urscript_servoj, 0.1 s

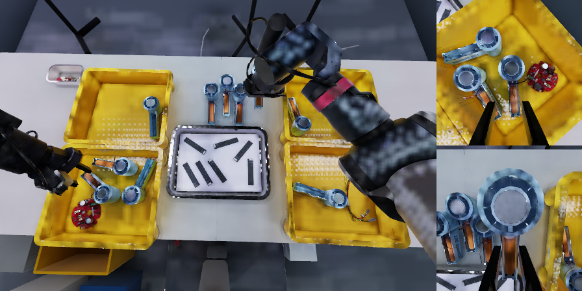R joints -63 -30 34 -69 -35 77 -53, 486 -141 99, 26 1 -96, 2 -100 -1, 26. L joints -7 62 2 -90 81 90 -141, 182 402 99, -26 -33 -91, -79 62 0, 38. Camera 137 -11 622, 28 1 -96, 3 -100 0
servoj([-1.1019, -0.5154, 0.5964, -1.2043, -0.6110, 1.3414, -0.9182]) # right
rq_move(111) # right
servoj([-0.1150, 1.0873, 0.0343, -1.5670, 1.4105, 1.5705, -2.4552]) # left
rq_move(39) # left

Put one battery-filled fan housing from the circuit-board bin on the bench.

rq_move(255) # right
servoj([-0.0547, 1.0877, 0.0908, -1.5513, 1.4389, 1.5533, -2.4800]) # left
rq_move(38) # left
